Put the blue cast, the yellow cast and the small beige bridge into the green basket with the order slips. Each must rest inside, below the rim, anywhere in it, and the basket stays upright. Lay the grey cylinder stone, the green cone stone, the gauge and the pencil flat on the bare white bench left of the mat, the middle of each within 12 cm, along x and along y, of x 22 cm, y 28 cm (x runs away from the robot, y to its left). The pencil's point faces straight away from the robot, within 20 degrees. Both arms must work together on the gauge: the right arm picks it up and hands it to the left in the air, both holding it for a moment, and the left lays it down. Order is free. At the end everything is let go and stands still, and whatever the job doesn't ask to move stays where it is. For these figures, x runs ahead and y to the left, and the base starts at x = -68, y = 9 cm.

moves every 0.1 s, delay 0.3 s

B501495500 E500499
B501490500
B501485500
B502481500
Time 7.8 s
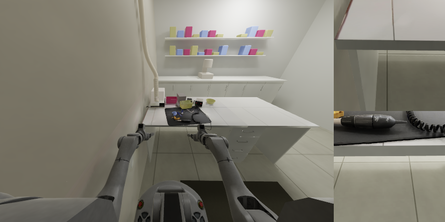C530 R561658411501562578600503496119e549601263 L451656415504558581600497497119e436602264 E500530

B502479500
B502479500
B503479500
B503479500
B503479500
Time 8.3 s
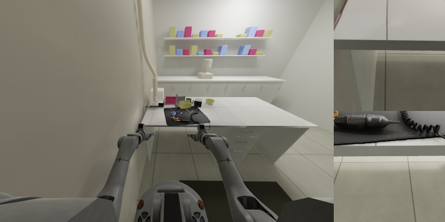C530 R565659413501562578600503496119e553602265 L456656417504558581600497497119e439602266 E500530

B503478500
B503478500
B503478500
B503478500
B503479500
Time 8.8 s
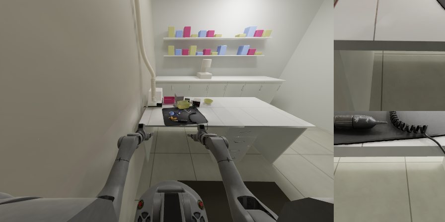C530 R566659411501562578600503497119e555602264 L456657415503558581600497498119e441602264 E500530

B503479500
B503479500
B503479500
B503478500
B504478500
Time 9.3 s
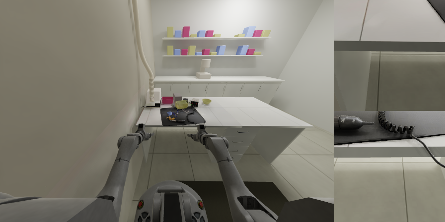C530 R565657412501562578600503496119e553600265 L456655417504558581600497497119e439601265 E500530

B504478500
B504478500
B503479500
B503479500
B503479500
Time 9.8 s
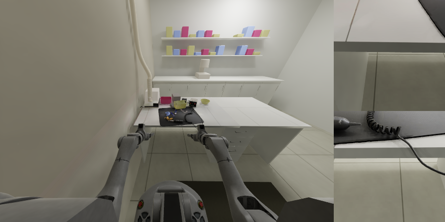C530 R565658413500562578600503497119e554601265 L455656416503558581600497498119e440601265 E500530

B503479500
B503478500
B503478500
B503478500
B503478500
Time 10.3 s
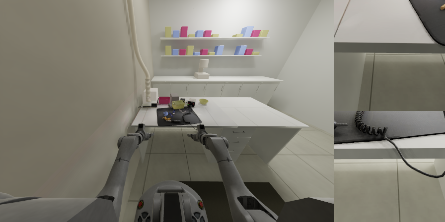C530 R564660413500562578600503498119e555603265 L455657416503558581600497499119e441603264 E500530

B503479500
B503479500
B503479500
B503479500
B503478500
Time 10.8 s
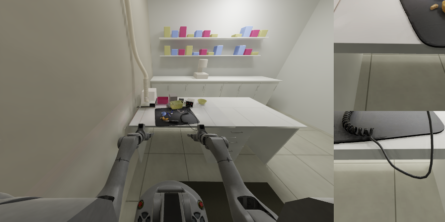C531 R564660411501562578600503496119e552603264 L454658416504558581600497497119e438604265 E500530

B503478500
B504478500
B504478500
B504479500
B503479500
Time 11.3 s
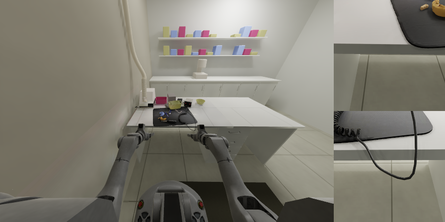C530 R568659415499562578600503499119e560602267 L459657417502558581600497500119e446602265 E500530

B503479500
B503479500
B503478500
B503478500
B503478500
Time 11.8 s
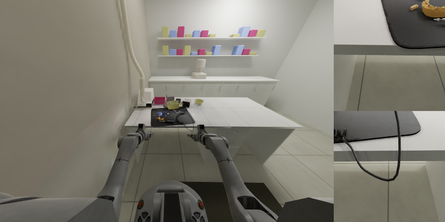C530 R562660408500562578600503498119e552603260 L453658411503558581600497499119e438603260 E500530

B503478500
B503484500
B502489500
B502493500
hold
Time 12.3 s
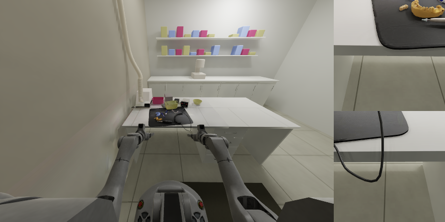C530 R564662414499562578600503499119e554604266 L454659416502558581600497500119e441605264 E500530

hold
hold
hold
hold
R500500500498496498500 L500500499498504502500
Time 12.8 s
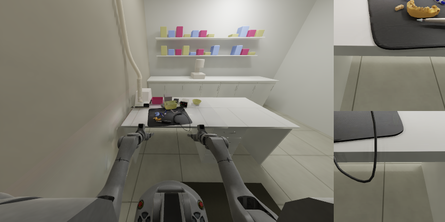C530 R564660411501562578600503496119e554603265 L455658416504558581600497497119e436603266 E500530

R500500500496492496500 L501500498496507504500
R501499500495488494491 L499498498495511507493
R503499499494485492491 L498497497495514508493
R506498498494484491489 L494495496495515509491
R508496499495485491494 L493495496494515509495
R508496497495485490491 L494494495495515510493
R508495496495484490494 L493493494496515510495
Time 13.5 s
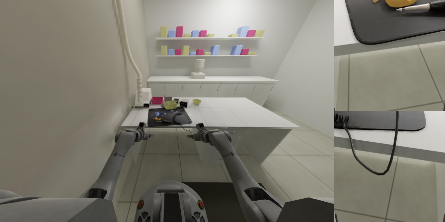C530 R562660410490569571598494519106e565602269 L457658413515565574597505476109e426598271 E500530

R510493495496484490490 L494493493496515509492
R511491495496485490494 L494491493496515509495
R509490494497485491491 L496491492496515509493
R509487495497484491494 L496490491496515509495
R508487493497484490491 L496488490497515509492
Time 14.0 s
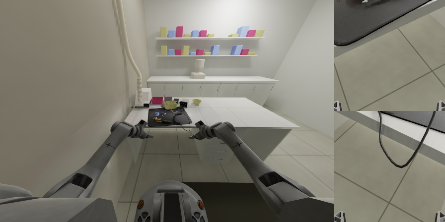C530 R562659407482578560587484547090e583597276 L458656409524574563585516449096e411587280 E500530

R509485494498484490494 L496486491498516509495
R507484492498484491491 L497485490498516509493
R507484492498484491494 L496484491498515509495
R506483491499484491491 L497483491498515509492
R506482490499484491494 L497482490498516509495
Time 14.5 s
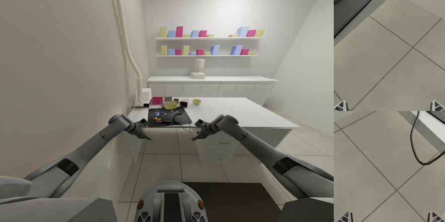C530 R562654401477584548566477572075e598587281 L460653400529582549564521426083e401573287 E500530

R505482488498484491492 L498481489499516509493
R505481488498483491495 L498481489499516508500
R505479488498483491491 L499481486498516508493
R505479487498484491494 L499481486498516509495
R503479486497484491492 L501480485498516509493
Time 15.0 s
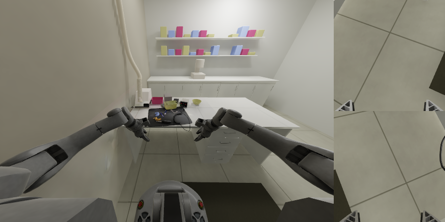C530 R562648393477590537538473589061e608577284 L461648391529589536537524410070e396559292 E500530

R503479484497483491495e515471509 L501479485498516508495
R503477484497483492492e515469509 L502478484498516508493e495466509
R504473486498484492494 L502479483498516508495e497464510
R502475484497484493492 L502473485498515508493
R502477481496483492495 L503475482497516508500
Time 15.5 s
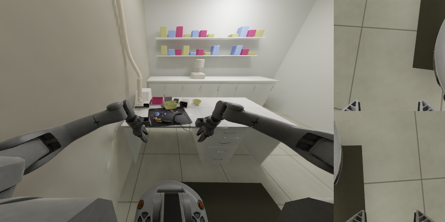C530 R563641383481595525509477597048e614567288 L462642380525594523510521403059e394548296 E500530

R503477481496483492492e512460510 L504477481497516508493
R502471484497484493494 L504476480497516508500
R503464489498484493492 L505470481497516507493
R501465486497484493495 L505467484497516507500
R500462488498484494493 L506468484496515507494
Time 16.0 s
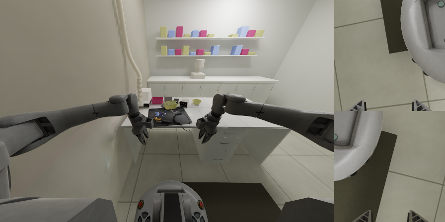C530 R563634370489599510477488597034e618553292 L462635366515598509479512403046e394533301 E500530

R498462487497483494495 L508467483497516507500
R497473497499490497500e497463508 L506476494499510504500
R497482509502497499500 L505486503501504501500
R499495505 L501497501
hold
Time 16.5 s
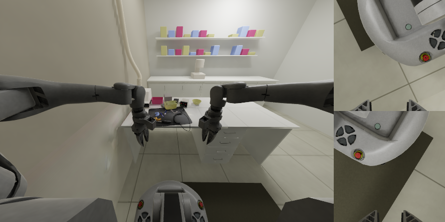C530 R564621359499600499450501587023e620530296 L464623354503600497453499412037e400511307 E500530

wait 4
B507499500
B512499500
B516499500
B520499500
B521499500
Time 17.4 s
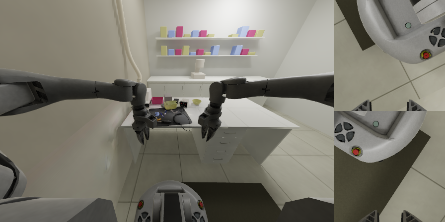C530 R564619361500600500450500587023e620527298 L464622355503600497453499412037e401508308 E500530

B522499500
B522499500
B522499500
B522499500
B522499500
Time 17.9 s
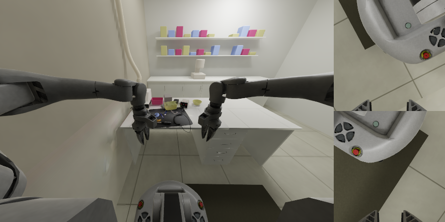C530 R569619365500600500450500586023e625527301 L470622358503600497453499412037e407508310 E500530

B522499500
B522499500
B522499500
B521499500
B521499500
